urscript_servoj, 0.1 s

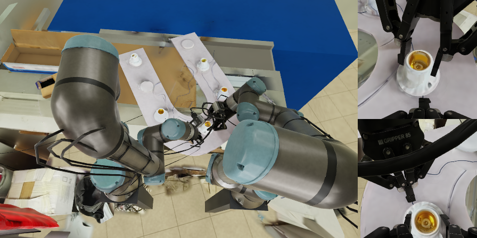R joints 74 -100 144 -117 -65 54, 290 -105 57, -14 48 -87, 96 29 0, 44. L joints 7 -82 157 -191 -75 -207, 248 -60 30, 31 -39 -86, -79 -61 0, 1. Camera -144 39 942, 46 0 -89, 5 -100 2
servoj([1.2971, -1.7417, 2.5105, -2.0397, -1.1346, 0.9346]) # right
rq_move(128) # right
servoj([0.1247, -1.4324, 2.7320, -3.3307, -1.3043, -3.6132]) # left
rq_move(252) # left

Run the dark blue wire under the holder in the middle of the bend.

servoj([1.3008, -1.7344, 2.5063, -2.0352, -1.1387, 0.9319]) # right
rq_move(63) # right
servoj([0.1247, -1.4269, 2.7329, -3.3377, -1.3044, -3.6132]) # left
rq_move(202) # left
